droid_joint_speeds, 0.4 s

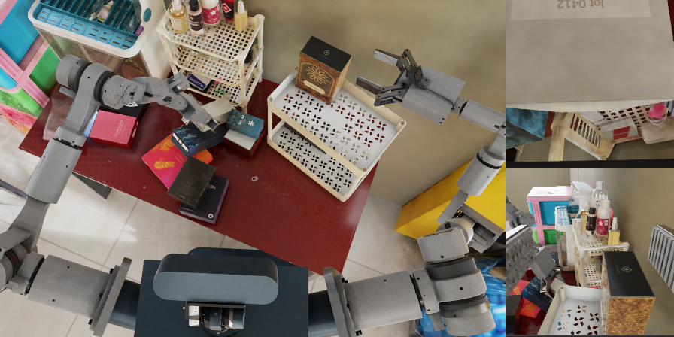R joints -77 72 143 -118 104 90 -32, 485 -284 555, 51 85 -13, 86 -51 3, 74. L joints -21 93 74 -71 126 16 -107, 579 126 100, 30 -29 -91, 72 70 2, 80. Camera -40 -48 1334, 33 1 -94, 4 -100 0

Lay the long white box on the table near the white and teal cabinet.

[0.00, 0.00, 0.00, 0.00, 0.00, 0.00, 0.00, 0.06, 0.01, 0.00, 0.00, 0.01, 0.00, 0.00, 0.00, 0.00]
